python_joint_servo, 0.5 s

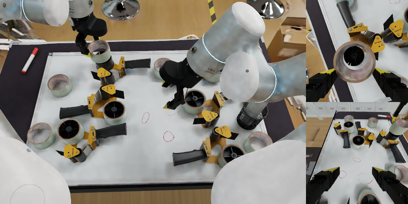R joints -124 63 -29 128 -42 70 13, 607 -67 175, 0 47 -88, 100 0 0, 86. L joints 125 42 22 79 49 39 3, 882 208 129, 1 -2 -100, -94 33 -2, 83. Camera 156 -15 894, 51 -1 -86, -2 -100 0
right.servo_j([-2.156, 1.102, -0.514, 2.233, -0.737, 1.228, 0.235])
right.gripper.move(0.086)
left.servo_j([2.179, 0.736, 0.380, 1.374, 0.847, 0.677, 0.057])
left.gripper.move(0.083)

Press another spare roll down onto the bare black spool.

right.gripper.move(0.087)
left.servo_j([2.167, 0.712, 0.395, 1.360, 0.847, 0.692, 0.048])
left.gripper.move(0.048)
